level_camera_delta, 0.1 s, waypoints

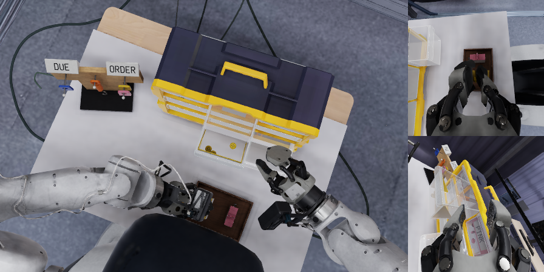R 131 1032 114, -73 1 69, 47 -73 50, 38. L 4 1202 7, 77 59 -23, -35 8 -93, 3. Camera 1376, 0 99 15, 100 0 0

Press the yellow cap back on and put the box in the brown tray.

R500500500500500500501 L503539503500507507497
